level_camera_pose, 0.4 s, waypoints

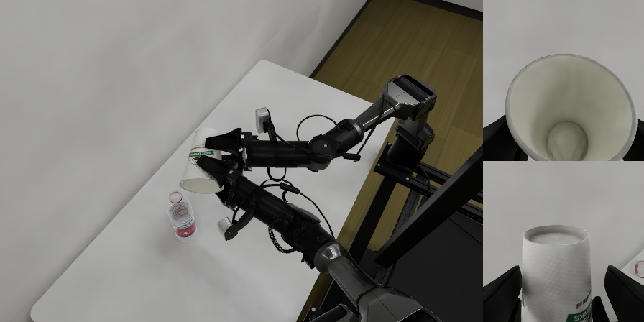R -51 572 418, -100 4 6, 5 99 16, 78. L -66 574 371, -84 -7 54, -2 -99 -16, 78. Camera 935, 1 82 57, 100 -1 0
R487643355400504506505599516078 L483644343416493554498401484078

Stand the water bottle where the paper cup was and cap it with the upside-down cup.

R484642356400503506504599515068 L483644343416494554498401484076
